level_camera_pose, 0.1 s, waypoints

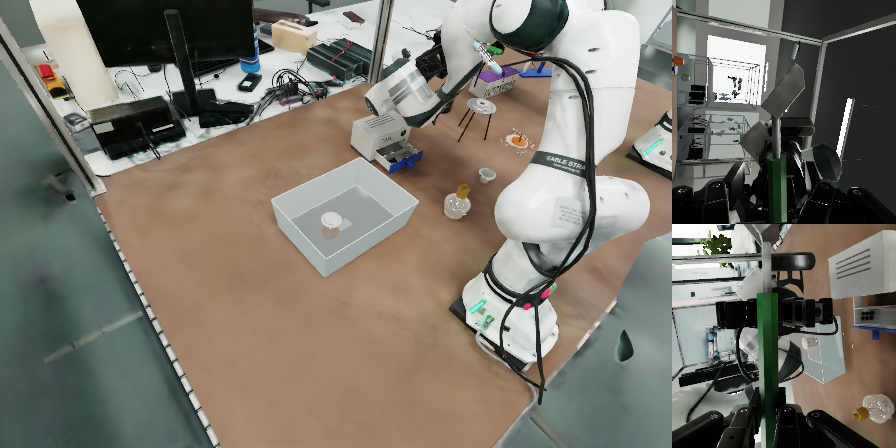R 449 417 1052, -76 33 -56, 33 94 10, 17. L 404 428 1114, 74 -36 56, -35 -93 -12, 58. Camera 788, 5 76 65, 100 -7 0
R612604513424533444533594510017 L601607529574464556465407488058

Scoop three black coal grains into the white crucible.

R612605513424533444533594510000 L601607529578476558474404494058
